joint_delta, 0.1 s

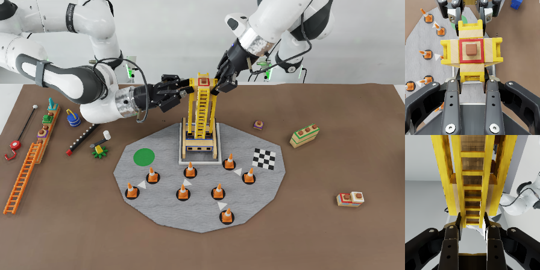R joints -68 80 92 -139 64 148 35, 450 -47 300, 0 94 35, -100 1 -1, 31. L joints -51 -8 15 -117 -26 123 71, 450 28 295, 0 -47 -88, -100 4 -2, 32. Camera 1055 -45 890, -59 4 -81, 3 100 3

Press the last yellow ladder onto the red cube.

R502501493504511492486469 L499512496515515493485469
